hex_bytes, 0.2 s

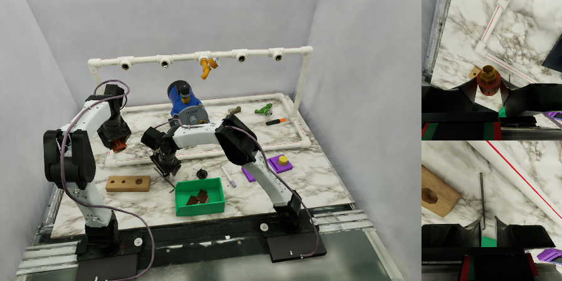R -170 857 685, -24 93 29, 72 -2 69, 24. L -363 718 732, -31 87 39, 79 0 62, 52. Camera 886, 0 70 72, 100 0 0

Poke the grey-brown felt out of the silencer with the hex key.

8048038017F37FC819B8B800800800800800800E05
